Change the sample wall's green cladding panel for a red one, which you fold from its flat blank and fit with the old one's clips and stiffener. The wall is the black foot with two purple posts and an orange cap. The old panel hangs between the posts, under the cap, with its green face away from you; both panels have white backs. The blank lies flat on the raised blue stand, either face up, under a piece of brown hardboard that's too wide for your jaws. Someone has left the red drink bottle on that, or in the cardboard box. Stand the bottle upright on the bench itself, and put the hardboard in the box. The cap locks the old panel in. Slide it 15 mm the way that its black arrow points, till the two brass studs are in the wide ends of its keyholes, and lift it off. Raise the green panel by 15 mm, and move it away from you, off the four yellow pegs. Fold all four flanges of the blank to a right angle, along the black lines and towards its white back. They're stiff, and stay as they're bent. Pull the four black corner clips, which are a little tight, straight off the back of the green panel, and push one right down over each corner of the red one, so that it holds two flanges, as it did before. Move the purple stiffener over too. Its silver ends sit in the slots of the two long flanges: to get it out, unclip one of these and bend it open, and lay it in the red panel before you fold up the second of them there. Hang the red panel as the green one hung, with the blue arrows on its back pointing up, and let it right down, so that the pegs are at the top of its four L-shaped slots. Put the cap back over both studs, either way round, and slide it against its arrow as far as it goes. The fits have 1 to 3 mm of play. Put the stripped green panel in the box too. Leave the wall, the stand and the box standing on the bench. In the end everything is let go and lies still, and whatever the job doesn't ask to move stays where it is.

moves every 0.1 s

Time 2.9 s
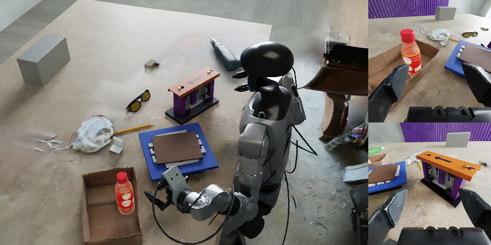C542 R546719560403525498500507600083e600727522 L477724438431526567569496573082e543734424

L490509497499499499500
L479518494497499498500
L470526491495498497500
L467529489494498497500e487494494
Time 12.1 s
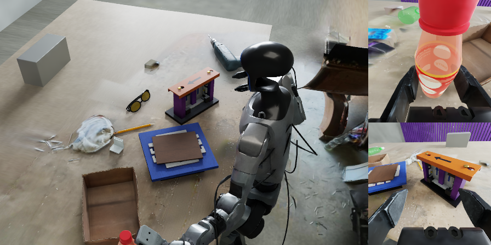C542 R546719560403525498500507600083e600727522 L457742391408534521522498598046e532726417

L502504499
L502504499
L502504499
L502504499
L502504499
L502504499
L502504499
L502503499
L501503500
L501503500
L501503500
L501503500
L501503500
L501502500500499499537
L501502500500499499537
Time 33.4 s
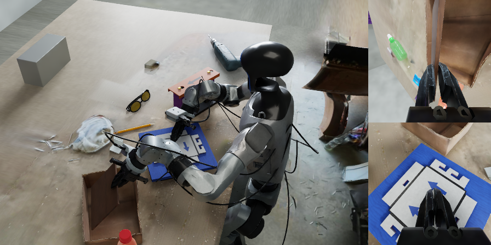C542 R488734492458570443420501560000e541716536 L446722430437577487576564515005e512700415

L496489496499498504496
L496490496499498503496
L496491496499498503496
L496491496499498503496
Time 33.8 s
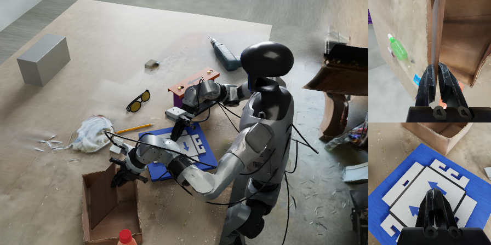C542 R488734492458570443420501560000e541716536 L446722430437577487576564515005e512699415

L497491496500498503496
L497491496500499504496
L496491496500499504496
L496490497500499504496
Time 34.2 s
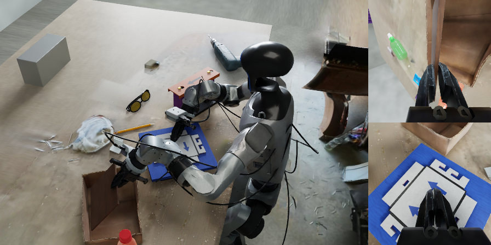C542 R488734492458570443420501560000e541716536 L446722429437577487575564515005e512700415

L496490498500499503496
L496490497500499503496
L497491497500499503496
L497492497500498503496
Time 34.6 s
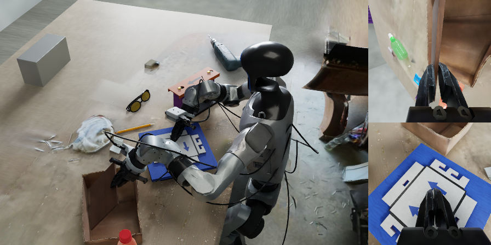C542 R488734492458570443420501560000e541716536 L446722429437577487575564515005e512700415

L497492497500498503496
L497492497500499503496
L497491497500499503496
L493491496500498505496
L490490494500497507496
L490502494500497506496
L492513495499497505496
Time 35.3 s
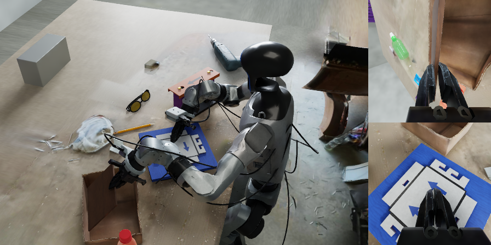C542 R488734492458570443420501560000e541716536 L445724429436575486574566516005e512701415

L495522496499498504496
L494520495499498505496
L494516495500498504496
L493510496500498505496
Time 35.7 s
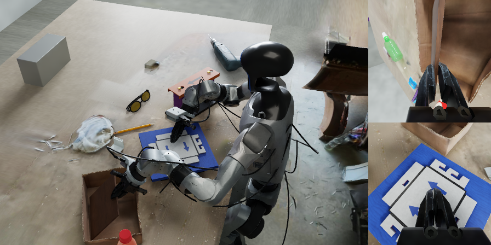C542 R488734492458570443420501560000e541716536 L445734428435575486573566516005e513707416

L494507496500498504496
L495506497499499503496
L495500496499499503496
L495496497499499503496
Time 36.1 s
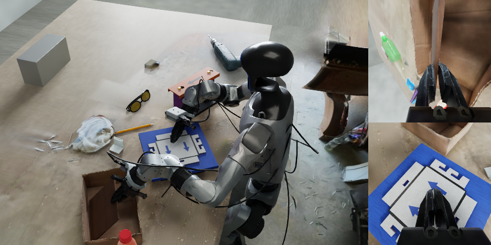C542 R488734492458570443420501560000e541716536 L444738428435574485572567517005e514709416

L496494497500499503496
L496494497
L496494497
L496494498
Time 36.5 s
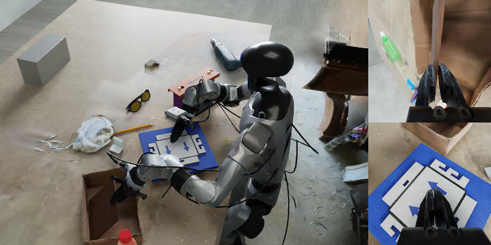C542 R488734492458570443420501560000e541716536 L444738428434574485572567517005e514710416

L497494498
L497494498
L497494498
L497494498
L497494498
L497493498
L497493498
L497494499
L497494499
L497493498
L497494499
L497493499
L497494498
L497494499
L497494499
L497494498
L497493499
L497494499
L497494498
L497494499500499502514
L497493499500499502510
L497494499500499502507
L496493499
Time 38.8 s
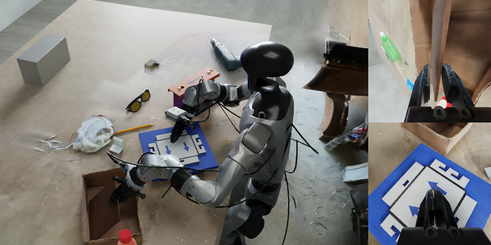C542 R488734492458570443420501560000e541716536 L444738428435574485572567517015e514710416

L496493499
L496493499
L500498500499500501500
L504503501
L507507502500500500500
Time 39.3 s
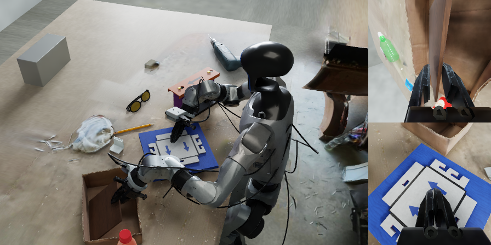C542 R488734492458570443420501560000e541716536 L445740428435575485573566517015e515710416

L507508502
L506505502
L507503502499500503500
L507492501499500504500
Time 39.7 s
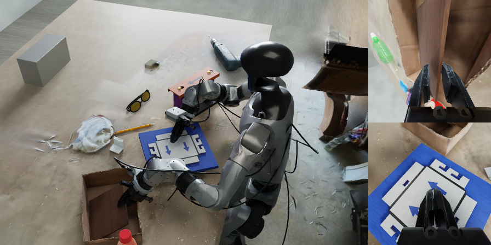C542 R488734492458570443420501560000e541716536 L450745430437577486575564517015e517712415

L507484501499500504500
L507475501499499504500
L506470500499499504500
L503466499499499503500
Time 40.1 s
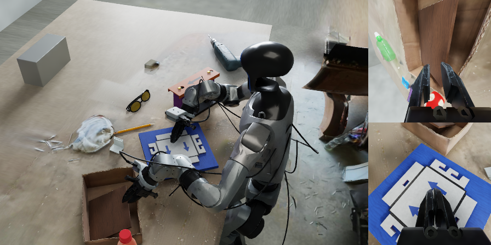C542 R488734492458570443420501560000e541716536 L454739430436576486574565516015e518710413

L501464500
L499468499
L499474498
L498483498
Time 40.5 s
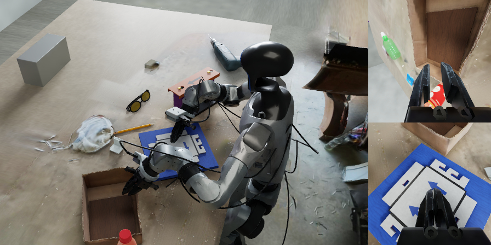C542 R488734492458570443420501560000e541716536 L454731431436576486574565516015e516705412

L498489498
L497493498
L497493498500499503500
L497493498500499503500
L497493498500499503500
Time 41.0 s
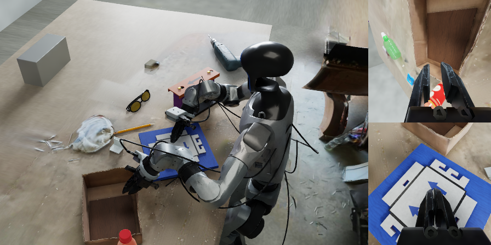C542 R488734492458570443420501560000e541716536 L455730431437576486574565516015e516704412

L496493497500499503500
L496493497500499503500
L496493497
L497494498
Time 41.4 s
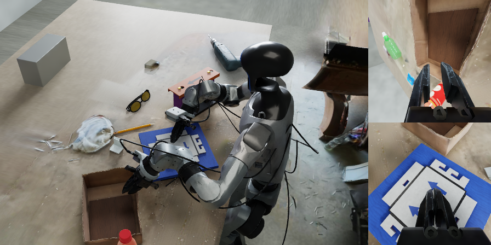C542 R488734492458570443420501560000e541716536 L454730431436576486574565516015e516704412

L497494498
L497494498
L497494498
L497494498
L497494498
L497494498
L497494498
L497494498
L497494498
L497495498
L498496498
L498497498
L499497499
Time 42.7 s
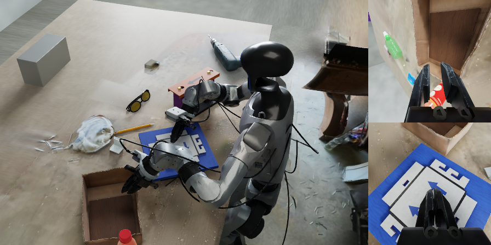C542 R488734492458570443420501560000e541715536 L454729430435575486573566517015e516704412

L499497499
L499498499
L499498499
R503498501500500499500 L499498500
R506496502499499498500 L499498501500501500500
R516489504494498494514 L500498505503504498500
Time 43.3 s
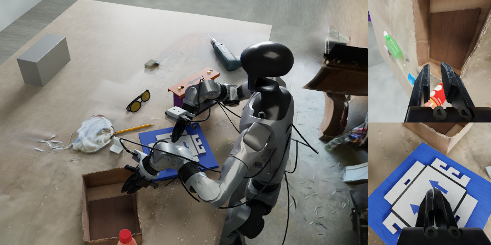C542 R489733493459571442420503560001e541715537 L454729431435575487573566517015e516704412

R523483506489497490508 L501499509506507497500
R535478509482497483508 L503502520513512493500
R544477512477497477500 L504504529518517490500
R543480513477498474512 L505504535520518490493
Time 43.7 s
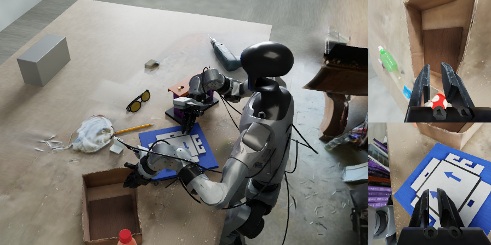C542 R500726496475564427422530554012e545713542 L455730438441581508581557515013e517706412

R539483512479499474511 L505503534519517490493
R533490511480502474511 L505504536519516491490
R532495511480504473506 L506505538519515490495
R528501509479509474508 L507504543520513490500e492506510
